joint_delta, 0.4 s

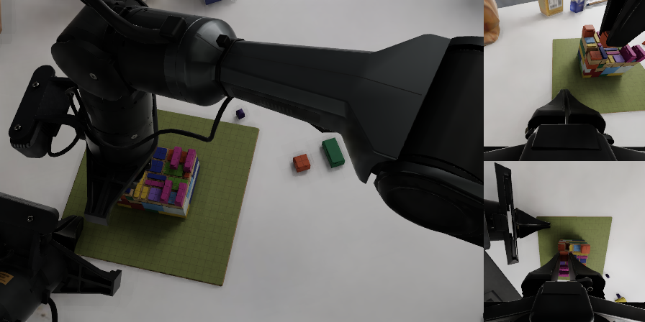R joints 63 126 -100 6 65 -17, 289 56 80, -1 11 -99, 88 -47 -6, 14. L joints -32 103 -15 1 -43 2, 271 132 13, 62 -40 -68, -54 -84 0, 0. Camera 8 -3 688, 39 -9 -92, -27 -96 -2

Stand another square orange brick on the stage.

R510496488488498514486 L503497498503523498500
